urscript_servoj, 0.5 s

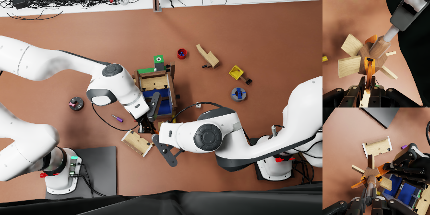R joints 103 -15 -11 -136 -25 132 -17, 35 -9 307, 24 24 -94, 78 53 33, 13. L joints -145 -51 77 -147 35 140 10, 82 61 226, -39 -32 -86, -91 30 30, 15. Camera -165 28 1171, 35 -1 -94, -6 -100 -1
servoj([1.8008, -0.2612, -0.1946, -2.3726, -0.4382, 2.3098, -0.2958]) # right
rq_move(218) # right
servoj([-2.5260, -0.8988, 1.3526, -2.5738, 0.6118, 2.4423, 0.1831]) # left
rq_move(213) # left

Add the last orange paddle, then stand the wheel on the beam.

servoj([1.7993, -0.2596, -0.1967, -2.3760, -0.4392, 2.3145, -0.2958]) # right
rq_move(254) # right
servoj([-2.4284, -0.9560, 1.2446, -2.5522, 0.5677, 2.3223, 0.1954]) # left
rq_move(211) # left
